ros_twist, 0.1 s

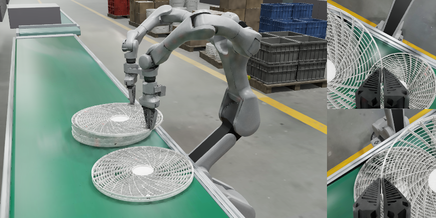R 426 -335 154, 0 0 -100, 54 84 0, 6. L 444 56 153, 1 -1 -100, -46 89 -1, 6. Camera 972 1684 873, -32 -88 -34, -94 34 0

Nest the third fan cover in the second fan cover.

right_twist: {linear: {x: -0.002, y: 0.138, z: 0.000}, angular: {x: 0.00, y: 0.00, z: 0.00}}
right_gripper: {position: 0.000}
left_twist: {linear: {x: -0.002, y: 0.139, z: 0.002}, angular: {x: 0.00, y: 0.00, z: 0.00}}
left_gripper: {position: 0.000}
